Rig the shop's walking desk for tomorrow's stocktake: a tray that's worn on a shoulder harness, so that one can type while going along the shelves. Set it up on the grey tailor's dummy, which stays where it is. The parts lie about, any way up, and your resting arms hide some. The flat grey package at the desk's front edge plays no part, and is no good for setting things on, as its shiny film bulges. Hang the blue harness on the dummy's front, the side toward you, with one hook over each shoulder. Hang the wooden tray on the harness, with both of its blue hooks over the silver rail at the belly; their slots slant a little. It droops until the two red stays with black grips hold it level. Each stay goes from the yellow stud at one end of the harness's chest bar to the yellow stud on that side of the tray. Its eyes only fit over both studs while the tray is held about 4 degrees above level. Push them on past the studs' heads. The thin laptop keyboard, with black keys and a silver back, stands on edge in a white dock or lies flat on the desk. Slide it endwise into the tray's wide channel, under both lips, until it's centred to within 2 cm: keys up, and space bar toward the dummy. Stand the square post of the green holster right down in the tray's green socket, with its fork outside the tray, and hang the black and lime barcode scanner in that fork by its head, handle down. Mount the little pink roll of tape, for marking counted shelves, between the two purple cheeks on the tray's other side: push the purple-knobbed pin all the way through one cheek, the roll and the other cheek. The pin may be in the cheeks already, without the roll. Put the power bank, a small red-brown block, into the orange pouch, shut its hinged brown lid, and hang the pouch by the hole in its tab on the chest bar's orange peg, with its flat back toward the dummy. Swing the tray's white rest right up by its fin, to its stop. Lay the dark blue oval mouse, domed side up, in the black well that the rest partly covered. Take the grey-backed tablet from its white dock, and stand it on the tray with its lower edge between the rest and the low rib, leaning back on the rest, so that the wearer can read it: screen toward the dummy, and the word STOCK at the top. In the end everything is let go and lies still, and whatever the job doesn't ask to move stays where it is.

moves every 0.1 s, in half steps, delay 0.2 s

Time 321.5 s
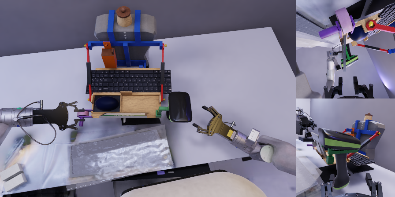C567 R545679307414483549551484585068e633627242 L444659299591539517499463593023e385612213

hold
hold
hold
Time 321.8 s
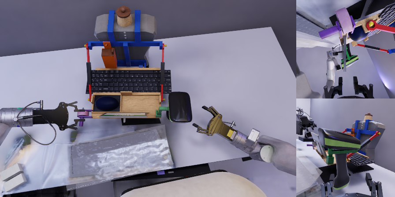C567 R545679307414483549551484585068e633627242 L444659299591539517499463593023e385612213

done
